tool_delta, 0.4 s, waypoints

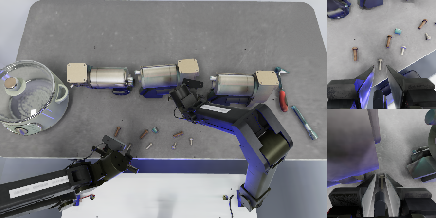R 117 849 372, 16 77 62, 97 -1 -24, 21. L -137 819 151, 28 78 56, 89 1 -46, 29. Camera 861, 0 94 35, 100 0 0

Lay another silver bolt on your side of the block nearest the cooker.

R499499500501499500501 L499501541493502509499
